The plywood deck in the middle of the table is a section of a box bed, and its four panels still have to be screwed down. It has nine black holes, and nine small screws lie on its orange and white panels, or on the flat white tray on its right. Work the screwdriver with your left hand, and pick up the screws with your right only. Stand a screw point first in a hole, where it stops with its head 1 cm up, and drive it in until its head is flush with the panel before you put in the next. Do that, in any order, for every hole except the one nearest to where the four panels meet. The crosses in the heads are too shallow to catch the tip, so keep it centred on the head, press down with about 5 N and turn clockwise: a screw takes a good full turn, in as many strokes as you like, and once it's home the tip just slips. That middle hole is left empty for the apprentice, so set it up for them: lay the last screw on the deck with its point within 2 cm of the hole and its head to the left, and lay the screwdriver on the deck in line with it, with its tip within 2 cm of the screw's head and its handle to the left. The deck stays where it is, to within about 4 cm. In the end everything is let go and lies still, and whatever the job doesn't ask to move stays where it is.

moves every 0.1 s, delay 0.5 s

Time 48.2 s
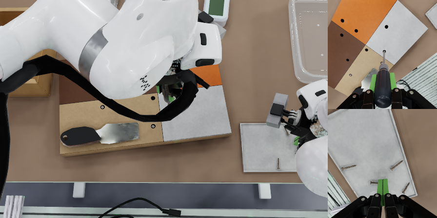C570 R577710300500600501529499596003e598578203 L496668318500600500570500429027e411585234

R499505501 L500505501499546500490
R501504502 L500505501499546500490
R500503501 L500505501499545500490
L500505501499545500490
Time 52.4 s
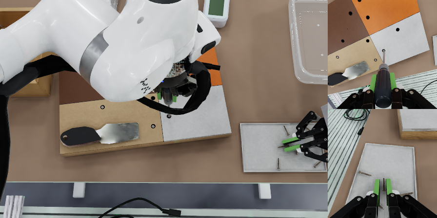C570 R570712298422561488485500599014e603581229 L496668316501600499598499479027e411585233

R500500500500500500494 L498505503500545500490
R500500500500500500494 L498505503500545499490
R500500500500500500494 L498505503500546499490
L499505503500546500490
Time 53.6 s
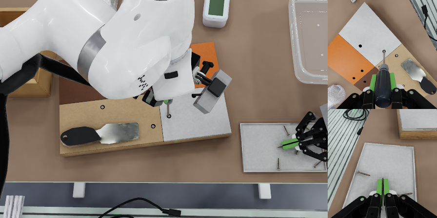C570 R570712298421561488485500599005e602581230 L495669319499600500440499420027e411585234

R492470505502494492494 L500492500499505500490
R477457514505486482494 L491482514500481500490
R469458518508480474494 L482474529500463500490
R458470524511478469494 L472480546500458500490
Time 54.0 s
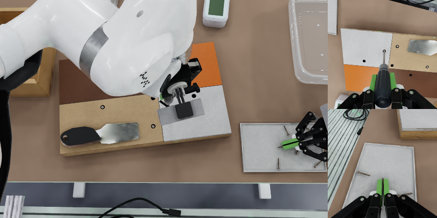C570 R570712298421561488485500599005e603581228 L496669320499600500402499478027e412585235

R457478525513478471494 L471488550499459501490
R460486524516478474494 L475496546500459501490
R459487526518478475494 L478497539500459501490
R456491525521479476494 L489498518500458501490
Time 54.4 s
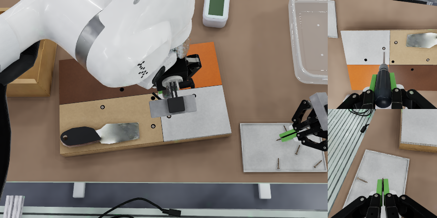C570 R564700302436574482470498595005e606579219 L494664324500600500404500472027e412586237

R457494525522479478494 L497499503500457501490
R458500524524479481494 L503499495500457500490
R460503524526479483494 L501499496501457500490
R462509522529479486494 L498500498501457500490
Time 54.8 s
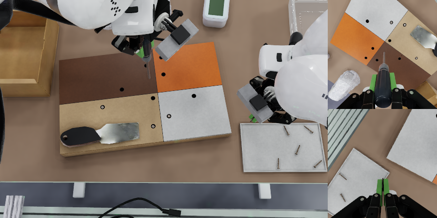C570 R545692312478596485438498579005e599579220 L482660344500600499440499420027e412589245

R464514521529479488494 L500501497500457500490
R477519515521485493494 L502500496500457500490
R487520512512493498494 L500500498500457500490
R496508508505498500494 L501500498501476500490
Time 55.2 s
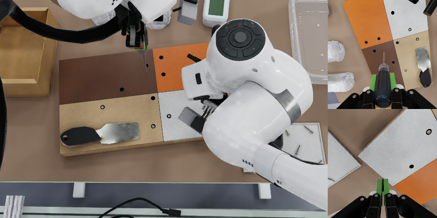C570 R526691322509598515415500553005e588581225 L481659346500600499501499400027e413590247

R499499504 L501500498501495500490
R501495502
R501496501 L498500501
R501497501
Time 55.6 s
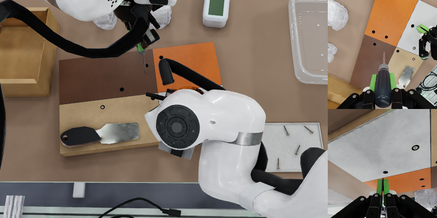C570 R513699329515586549404500529005e580583229 L481659345500600499562499422027e413589246

R501497501
R501498501
hold
hold
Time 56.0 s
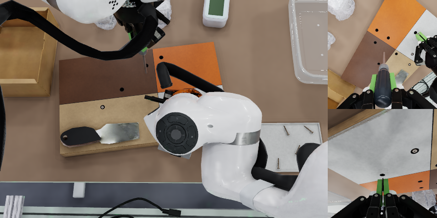C570 R512700330514584552404500527005e579584231 L481659344500600499571499430027e413589245

R500503500 L500500499500481500490
R500506500 L501500498500462500490
R499509500 L503500498500456500490
R499508501 L504500498500457500490
